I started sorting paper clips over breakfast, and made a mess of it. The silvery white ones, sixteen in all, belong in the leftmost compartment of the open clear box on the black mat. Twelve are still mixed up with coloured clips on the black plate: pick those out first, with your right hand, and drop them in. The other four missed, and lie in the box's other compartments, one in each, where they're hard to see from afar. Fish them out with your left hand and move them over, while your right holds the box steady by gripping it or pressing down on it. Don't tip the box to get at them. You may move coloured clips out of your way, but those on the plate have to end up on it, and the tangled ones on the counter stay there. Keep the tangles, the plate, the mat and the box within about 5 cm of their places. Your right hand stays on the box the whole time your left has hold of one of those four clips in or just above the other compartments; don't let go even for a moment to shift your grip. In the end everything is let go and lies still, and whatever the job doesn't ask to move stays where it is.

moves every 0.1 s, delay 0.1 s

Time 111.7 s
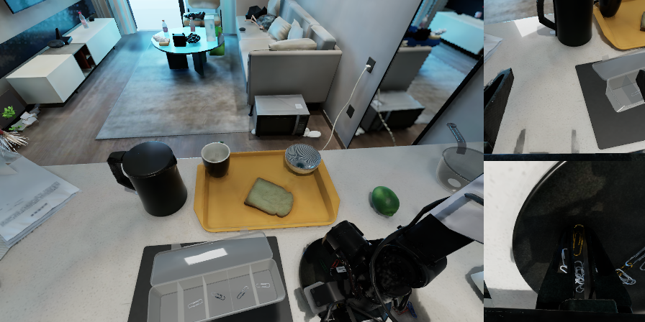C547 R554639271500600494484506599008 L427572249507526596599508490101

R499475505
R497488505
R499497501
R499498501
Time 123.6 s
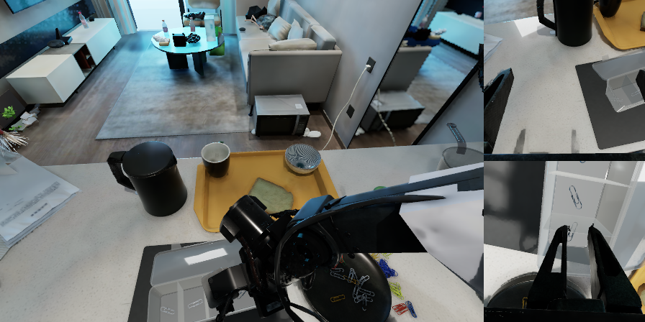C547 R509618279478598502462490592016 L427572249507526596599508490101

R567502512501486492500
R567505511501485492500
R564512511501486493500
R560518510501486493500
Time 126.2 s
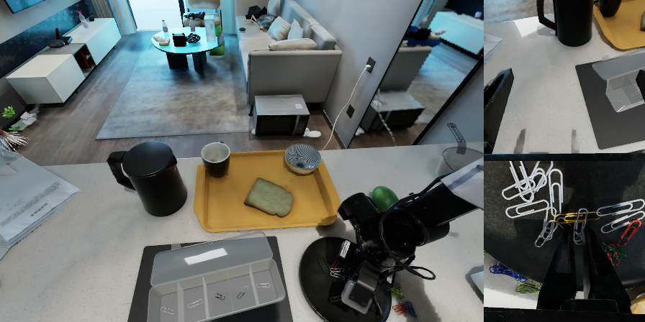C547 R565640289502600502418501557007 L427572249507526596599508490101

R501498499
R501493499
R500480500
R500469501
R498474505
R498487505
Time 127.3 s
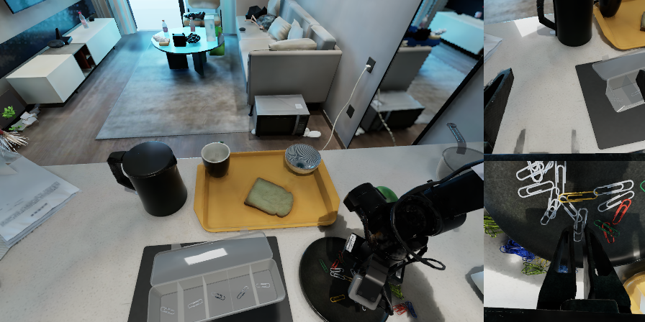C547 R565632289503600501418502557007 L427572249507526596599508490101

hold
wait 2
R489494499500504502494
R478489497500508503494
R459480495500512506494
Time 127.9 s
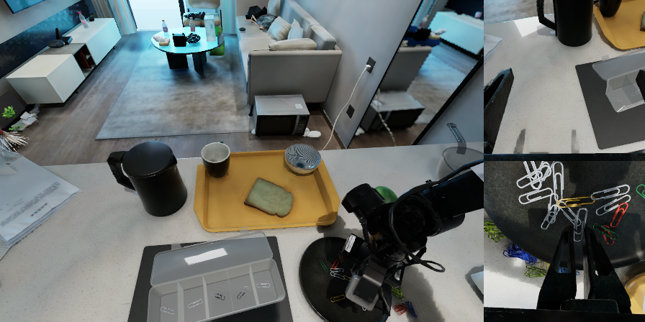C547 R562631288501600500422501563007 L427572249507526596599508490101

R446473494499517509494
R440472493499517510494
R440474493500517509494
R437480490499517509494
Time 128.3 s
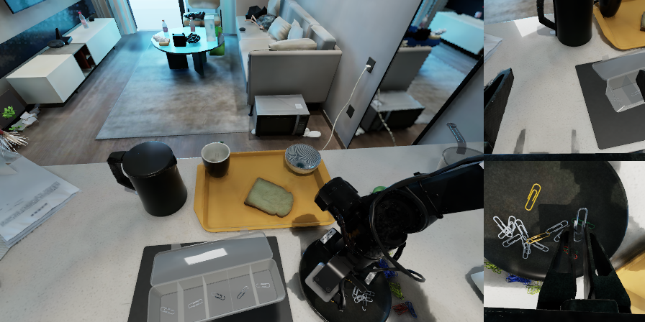C547 R540621285490599500444495583007 L427572249507526596599508490101

R433485488499516510494
R431492486499516510494
R431499484498517509494
R430502483498517509494
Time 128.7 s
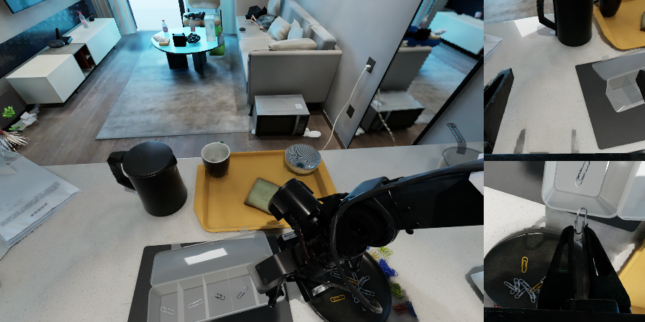C547 R514616281477597502471491595007 L427572249507526596599508490101

R430502484499516509494
R431502483499516508494
R430501483499517509494
R430502483499517509494
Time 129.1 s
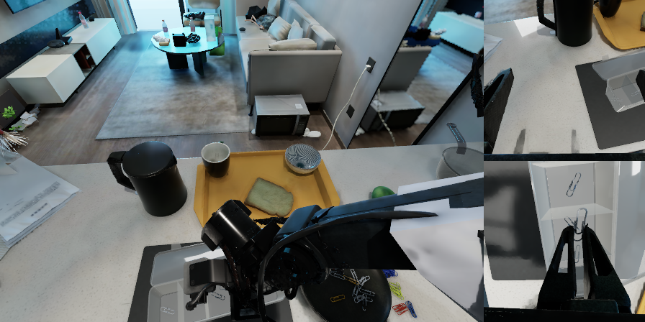C547 R487616275467594508500491600007 L427572249507526596599508490101

R430502484499518509494
R441514486499514507494
R451525487500509505494
R474533492500504501494
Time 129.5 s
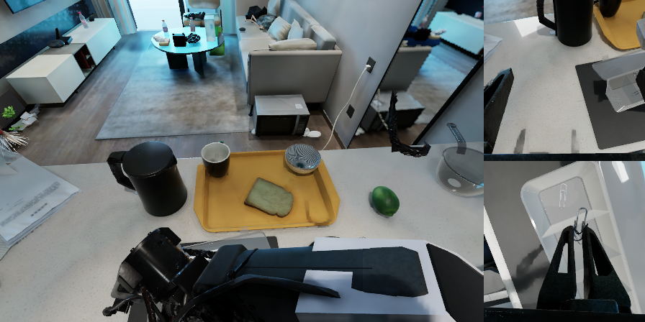C547 R463619270459590516523494597007 L427572249507526596599508490101

R490534497
R499525500
R500516503
R500508503500500500514
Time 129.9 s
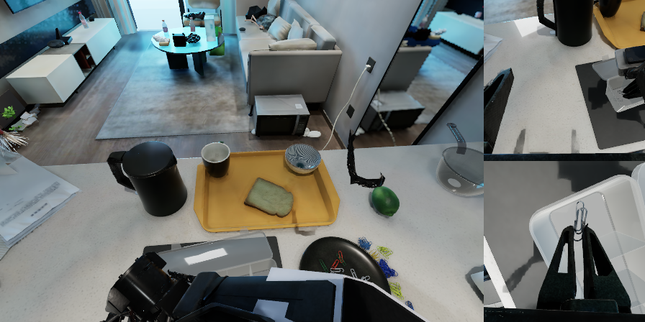C547 R460629269460590516523494597007 L427572249507526596599508490101

R501504502500500500510
R501503502500500500506
R501502502
R501502502
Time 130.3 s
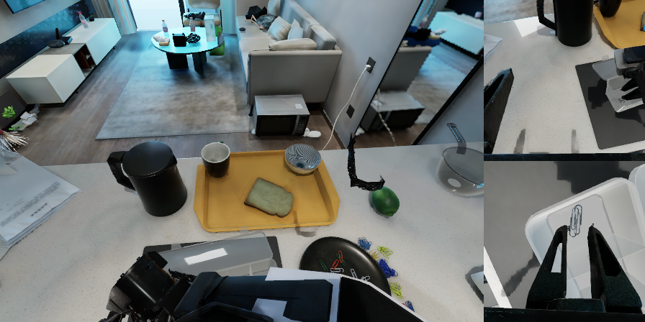C547 R460630269459590516523494597016 L427572249507526596599508490101

R501502502
R501501501
hold
hold
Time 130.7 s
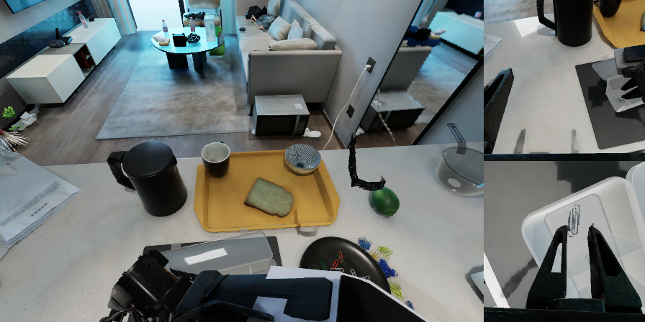C547 R460630269459590516523494597016 L427572249507526596599508490101

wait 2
R501490500499504499500
R502479500498508498500
R515467504497513498500
R526458506496516498500
R547469512495518497500
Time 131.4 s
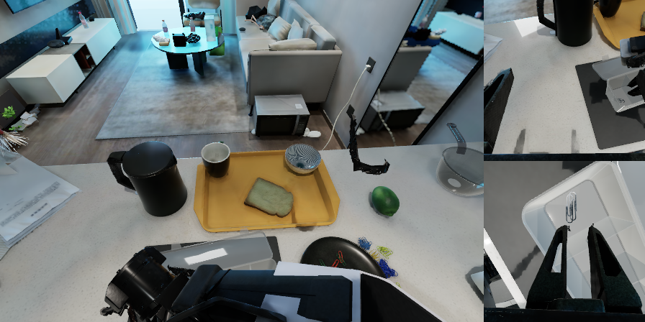C547 R466621270466592517539498592016 L427572249507526596599508490101

R560486514495519497500
R571498516495520494500
R571500515495519494500
R569498515495519495500
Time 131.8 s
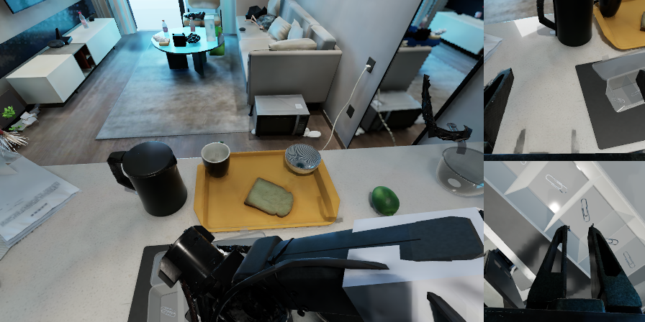C547 R491619275476596517561501579016 L427572249507526596599508490101

R569496516495520496500
R568496516495520496500
R568498515494520496500
R568502515495520496500
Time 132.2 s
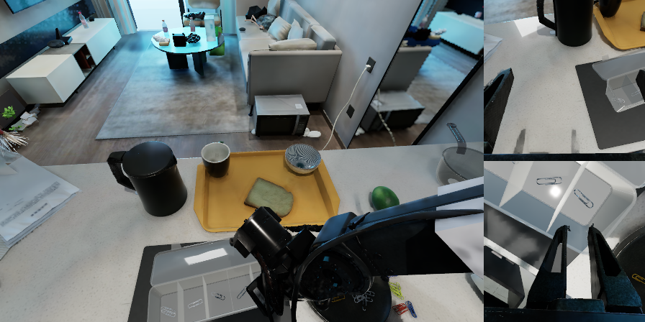C547 R517619280486598514580503560016 L427572249507526596599508490101

R568505515495520496500
R564512512495520496500
R561518512495521495500
R558525510494520495500
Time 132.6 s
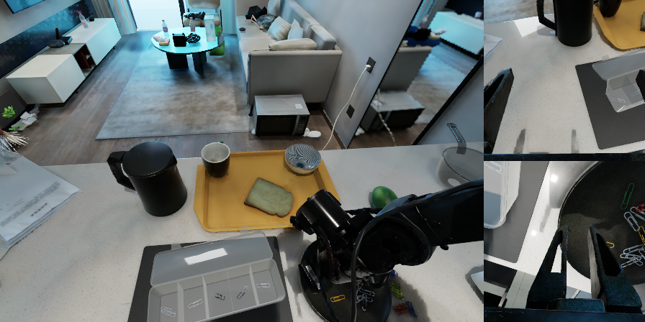C547 R542623285495599510593501536016 L427572249507526596599508490101

R556528510494520496500
R549527507494518496500
R542523505495515496500
R528515504497510497500
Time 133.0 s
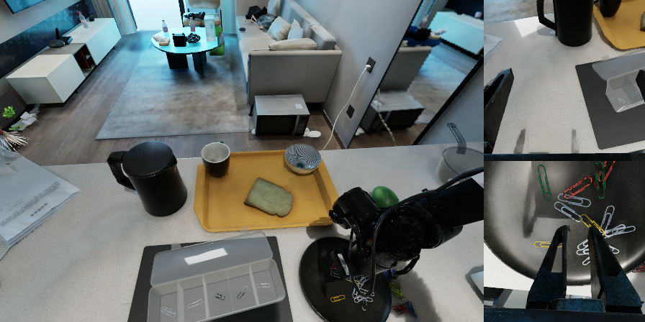C547 R561633288501600503599498513016 L427572249507526596599508490101

R518511503498507498500
R508505502499504499500
R503502501
hold
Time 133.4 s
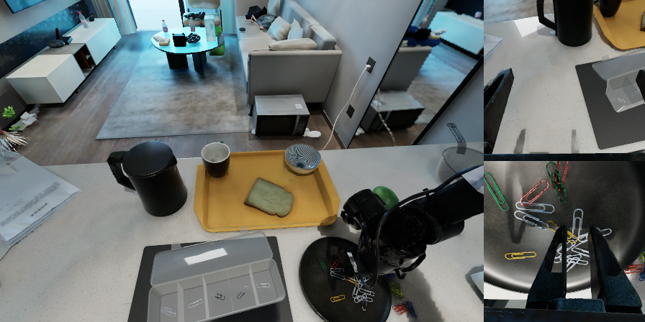C547 R566635288504600501600496508016 L427572249507526596599508490101

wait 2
R500504503501500500500
R500509504501498500500
R500512502
R500512500
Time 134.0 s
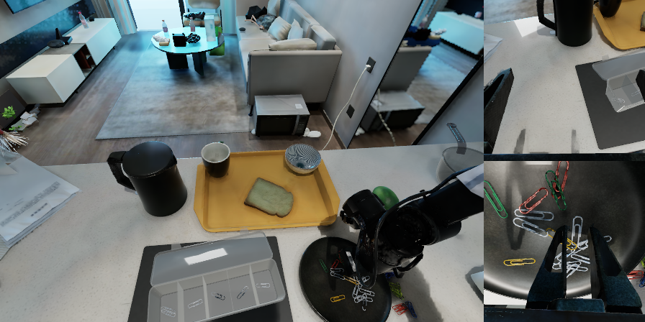C547 R566638289503600502600496509016 L427572249507526596599508490101

R500509500
R500507500
R501504500499500500484
R501502500499500500484
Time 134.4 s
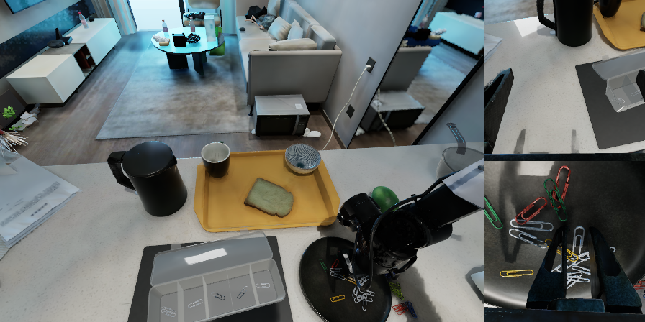C547 R565640290503600502600497509007 L427572249507526596599508490101

R501502500500500500494
R501502499500499500494
R501502499500499499494
R501499499
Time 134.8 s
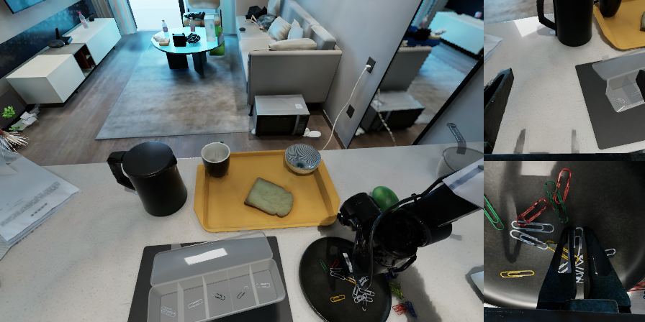C547 R565640290503600502600497509007 L427572249507526596599508490101

R500496499
R500491503
R499486508
R499478509
R499471507
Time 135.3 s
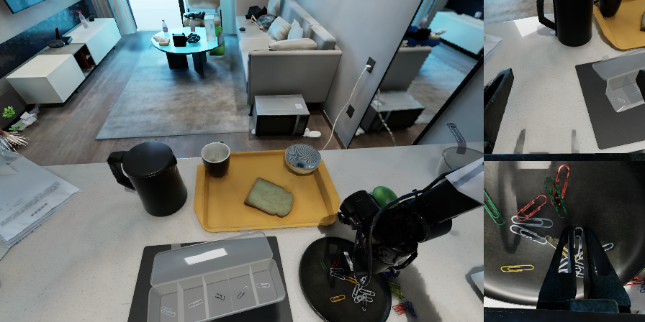C547 R566637291503600500600497509007 L427572249507526596599508490101

R499479503
R499490503
R499497501
hold
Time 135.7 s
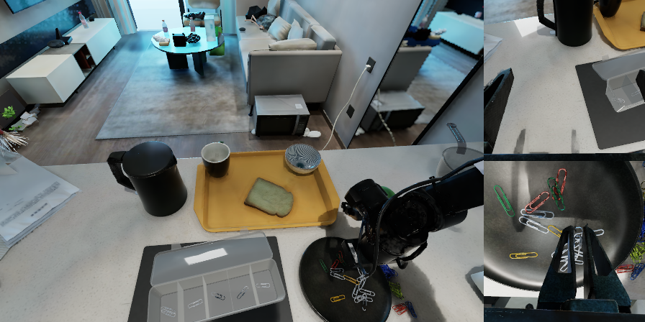C547 R566632292503600502600497509007 L427572249507526596599508490101

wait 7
R489495498501496501494
R477489496502491502494
R458480493505484504494
R446474491507480505494
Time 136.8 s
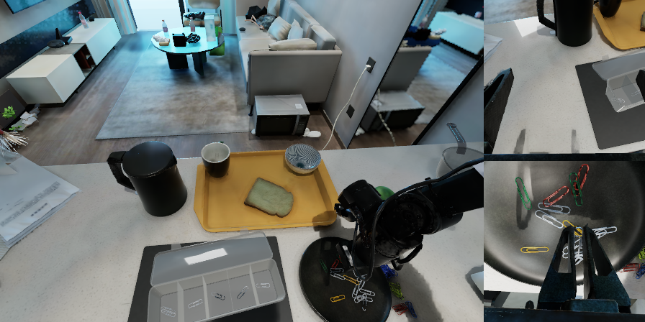C547 R558628290501600504598498520007 L427572249507526596599508490101

R439473489507477506494
R439475489507477506494
R436481488507478506494
R432486487507478506494
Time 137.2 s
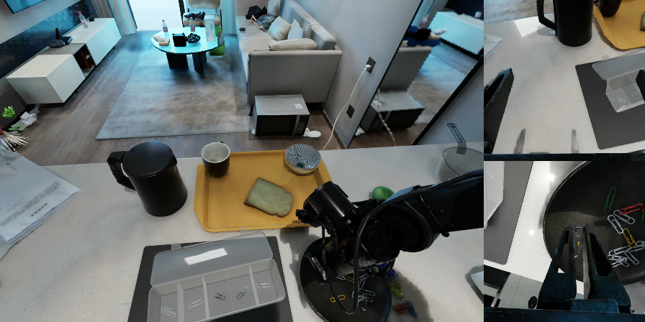C547 R534619287491599513587501549007 L427572249507526596599508490101

R430492487507477505494
R429499485506477505494
R428502485506477505494
R429502485506478505494
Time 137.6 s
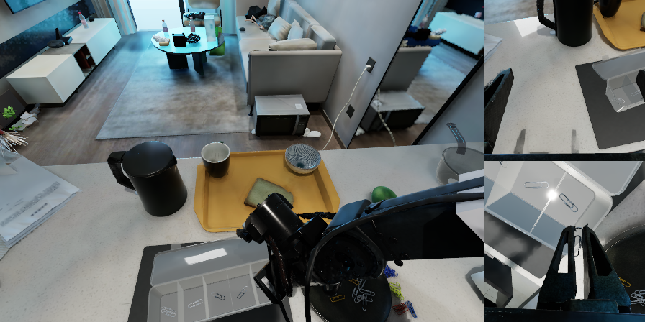C547 R506616282479596518567501574007 L427572249507526596599508490101

R429502485506478505494
R429502484506478505494
R429502484506478505494
R429502484506478505494
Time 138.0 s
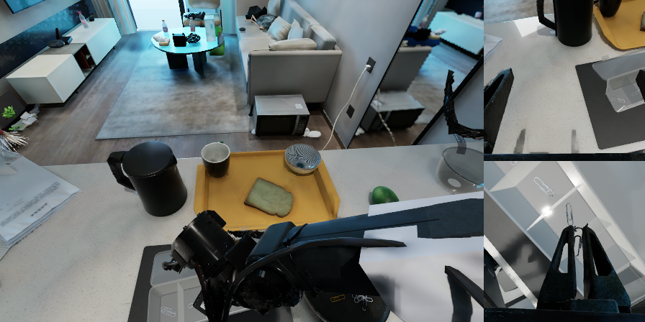C547 R479616277467593518541496591007 L427572249507526596599508490101

R439514487505483504494
R448525489504487504494
R471533493501493501494
R489535497
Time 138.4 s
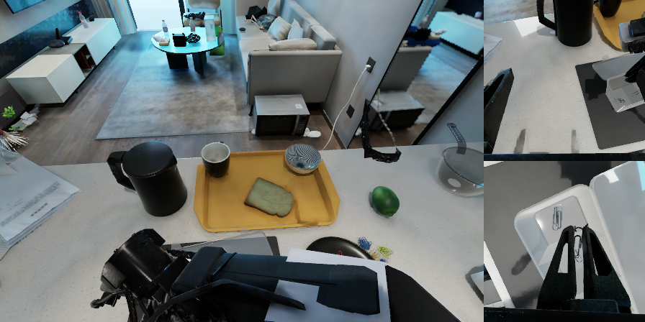C547 R458623273459590517523492597007 L427572249507526596599508490101

R499526500
R500516503
R500507503500500501514
R500503501500500501510
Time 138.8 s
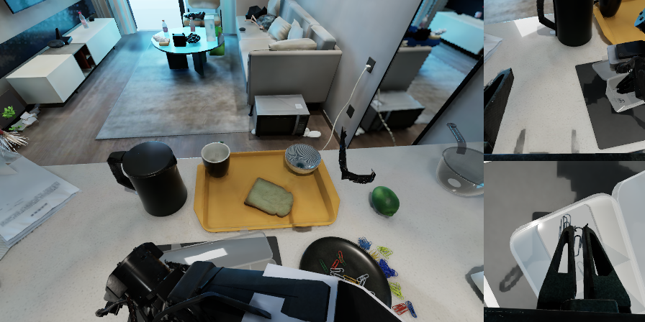C547 R458630273459590516523493597009 L427572249507526596599508490101

R501502501500500500506
R501501501
hold
hold
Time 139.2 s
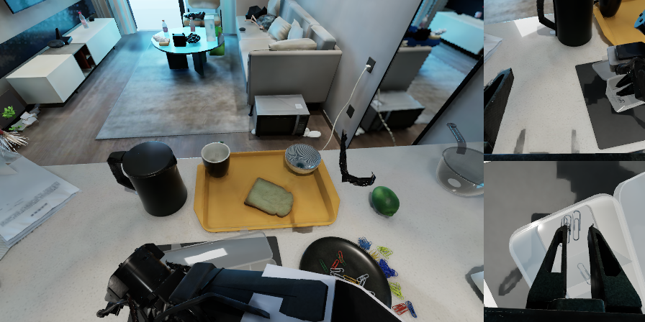C547 R458630272460590516523493597016 L427572249507526596599508490101

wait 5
R501490500498505499500
R502479500497510498500
R514467501496516498500
R525459499494520498500
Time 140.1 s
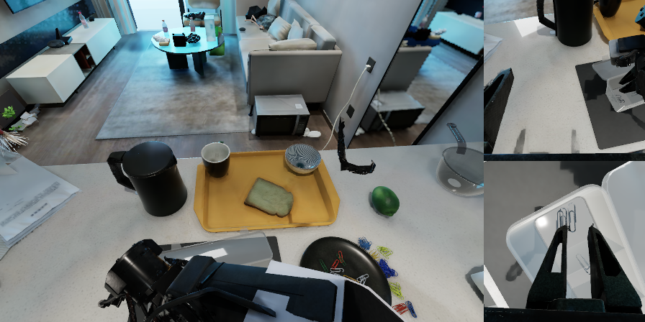C547 R461625273464592517536497593016 L427572249507526596599508490101

R547470500494522496500
R560486501494523496500
R571498498493523495500
R573501500493523494500
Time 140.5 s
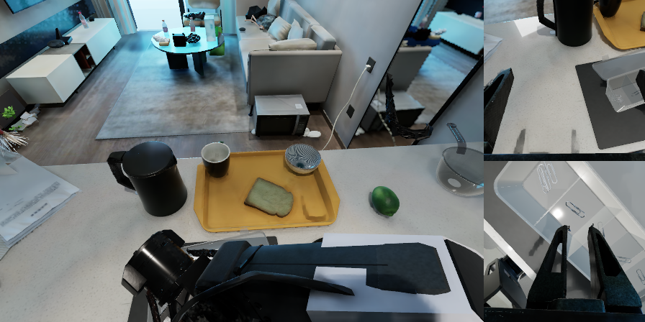C547 R481618272474595518564503577016 L427572249507526596599508490101

R572500500492523494500
R570498501493523495500
R570498502493523496500
R569498500493523496500
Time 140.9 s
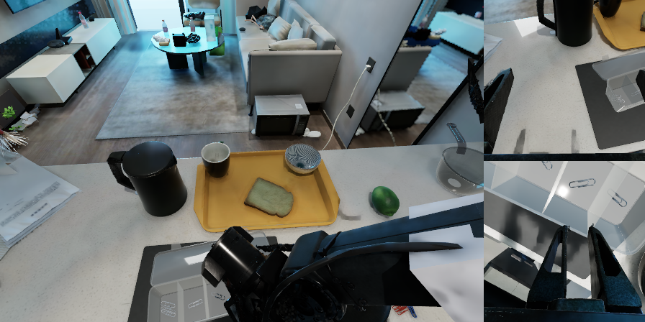C547 R509618272487598514585504552016 L427572249507526596599508490101

R570501501493524495500
R569503500493524496500
R566511500493524495500
R563517500493525495500
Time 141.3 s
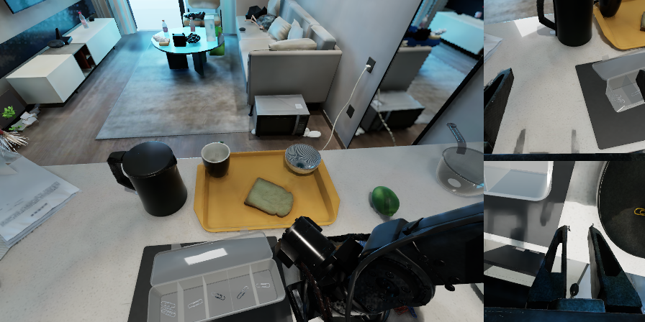C547 R535620272496600507598503520016 L427572249507526596599508490101

R558525500493525495500
R557530498492524495500
R548528498493521496500
R542525497494518496500
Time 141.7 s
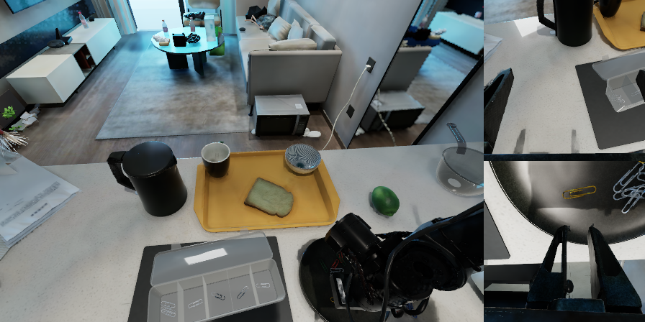C547 R556630272502600497599498488016 L427572249507526596599508490101

R528517498496513497500
R519512498497509498500
R508506499499504499500
R503503499
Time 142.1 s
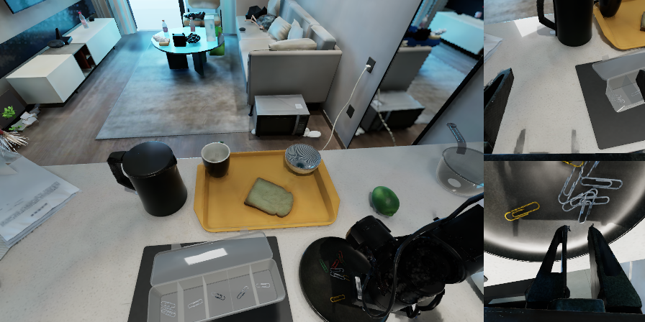C547 R564635272504600493597495476016 L427572249507526596599508490101

hold
hold
R502506499499499500500
R503511498499497500500
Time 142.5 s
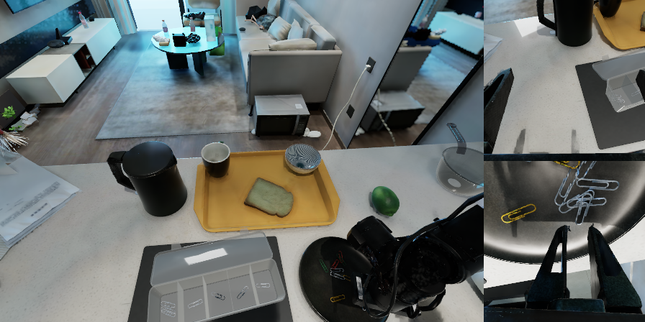C547 R565635272504600494597495477016 L427572249507526596599508490101

R503514497
R502513497
R501510499
R501507499
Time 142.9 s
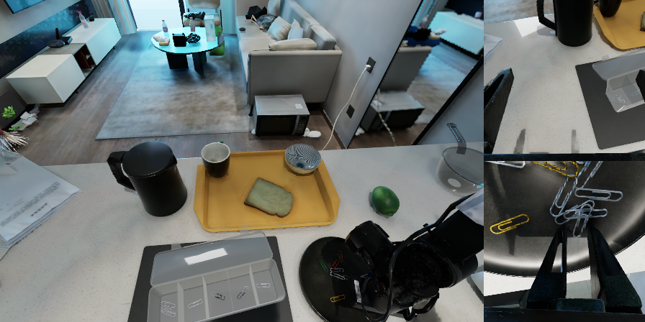C547 R565639271504600493597494478016 L427572249507526596599508490101

R500505499500500500484
R500505499500500500484
R498504499500500501494
R499504499500500500494
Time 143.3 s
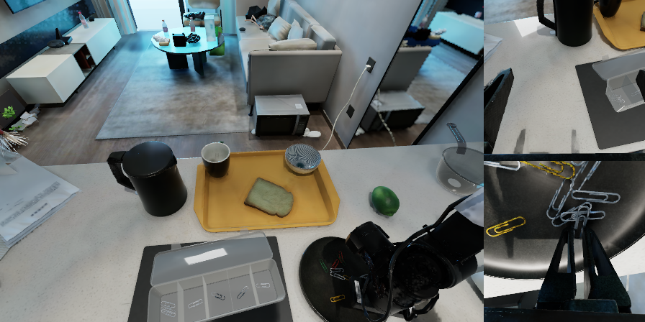C547 R566640271505600494597494478007 L427572249507526596599508490101

R499504499499500500494
R498499499
R499495499
R499482499
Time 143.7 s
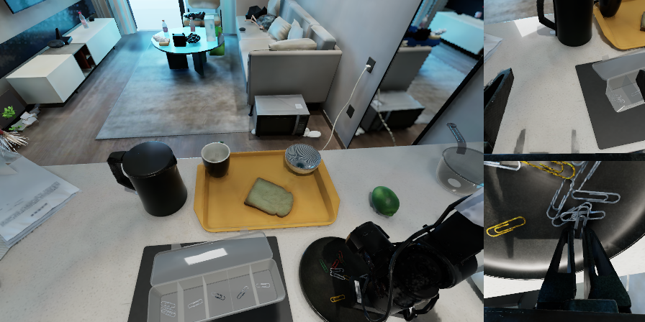C547 R566639271505600492597493478007 L427572249507526596599508490101

R499471500
R497477504
R497491504
hold
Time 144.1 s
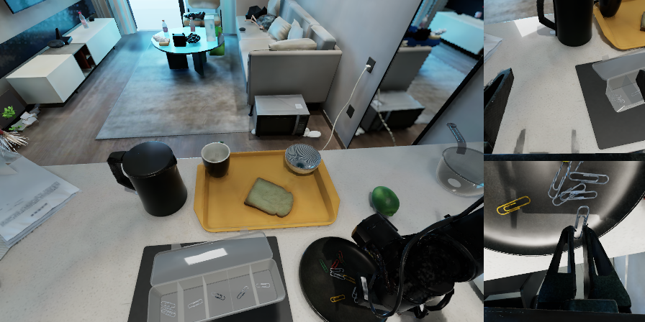C547 R566632271505600493597494478007 L427572249507526596599508490101

hold
hold
R488494501502494501494
R477489503504489502494
R460480507506480504494
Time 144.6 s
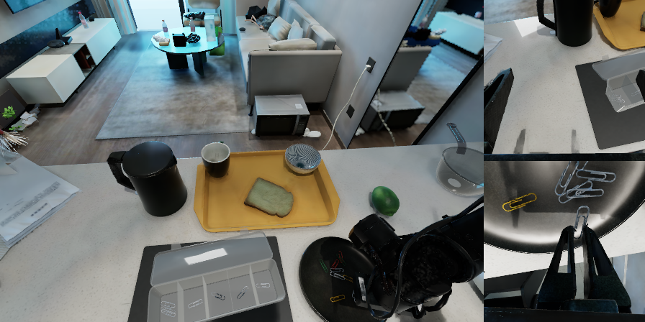C547 R562631271504600494599495485007 L427572249507526596599508490101

R449472511509474506494
R441471511510472507494
R440473509510473506494
R436479505509473506494
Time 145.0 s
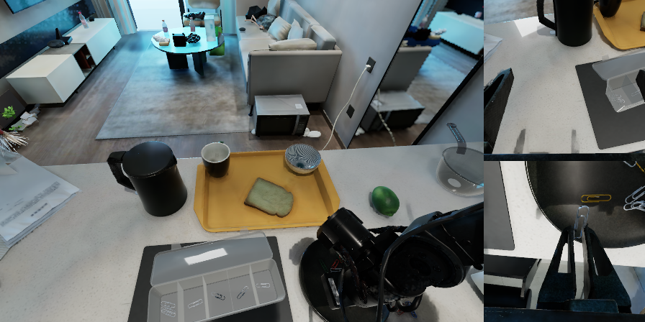C547 R541621275497600506598502521007 L427572249507526596599508490101

R432485502509473506494
R430494497509472505494
R429499494508472505494
R429501493508473506494
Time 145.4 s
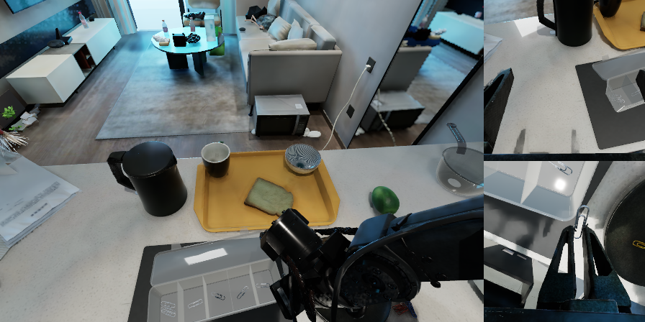C547 R515617275485598515582504558007 L427572249507526596599508490101

R429500494509473506494
R429500494509473505494
R429500494508473505494
R430501494508473505494
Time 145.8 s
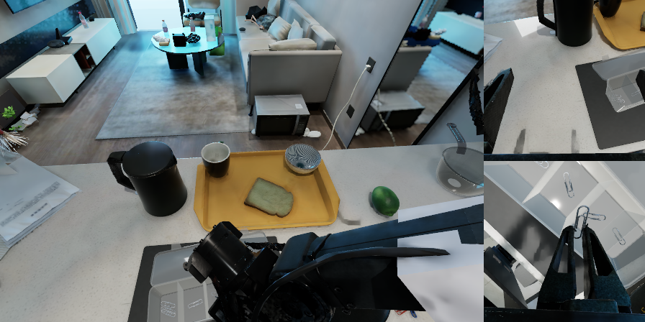C547 R487616274471594518553499585007 L427572249507526596599508490101

R430501494508474506494
R440513494506480505494
R450524496505485504494
R473531497503492501494
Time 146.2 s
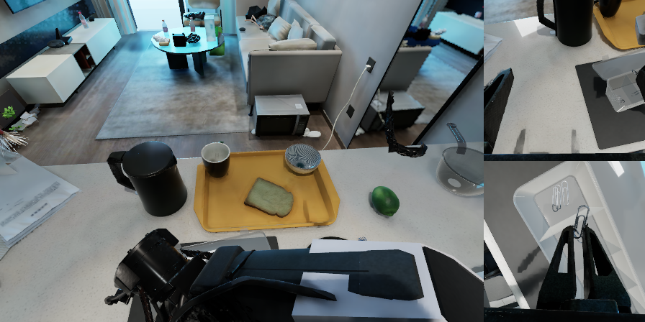C547 R463620272460590517525493597007 L427572249507526596599508490101

R490533498
R498523500
R500514503
R500506503500500500514
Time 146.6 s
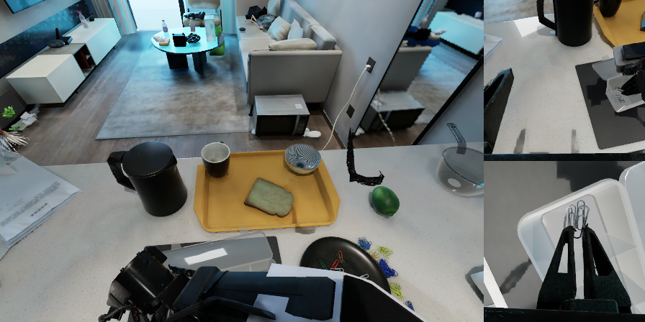C547 R460630271460590516523493597007 L427572249507526596599508490101

R501502502500500500510
R500501501500500500506
hold
hold
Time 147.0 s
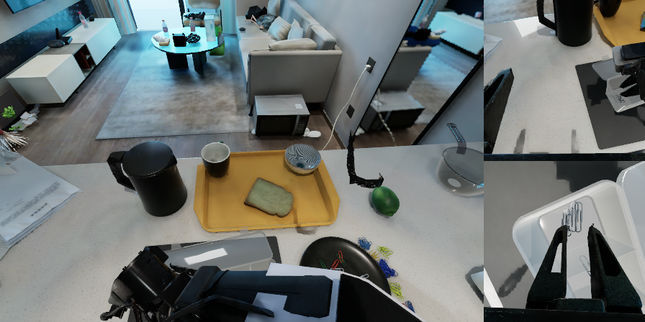C547 R460630271460590517524493597016 L427572249507526596599508490101

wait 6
R501489500500498499500
R502478500500496497500
R518467503500494495500
R533460506500492494500
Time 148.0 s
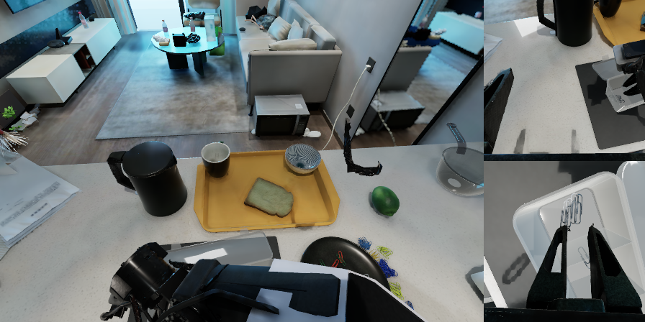C547 R463626271464592514517492598016 L427572249507526596599508490101

R553470509499492494500
R567487513499493493500
R577499513499494490500
R576500511499493491500
